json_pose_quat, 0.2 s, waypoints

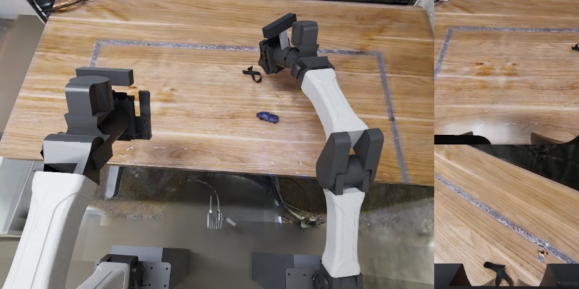R 634 -93 96, 68 49 -55, 60 -80 3, 28. L 336 245 228, 73 0 -69, -1 -100 0, 74. Camera 71 43 797, 36 0 -93, 5 -100 2
{"right": {"position": [0.634, -0.093, 0.096], "rotation": [0.140, -0.832, -0.285, -0.455], "gripper": 0.028}, "left": {"position": [0.336, 0.245, 0.228], "rotation": [0.000, 0.918, -0.003, 0.396], "gripper": 0.074}}

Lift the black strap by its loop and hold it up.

{"right": {"position": [0.624, -0.091, 0.063], "rotation": [0.146, -0.850, -0.286, -0.417]}, "left": {"position": [0.336, 0.245, 0.227]}}
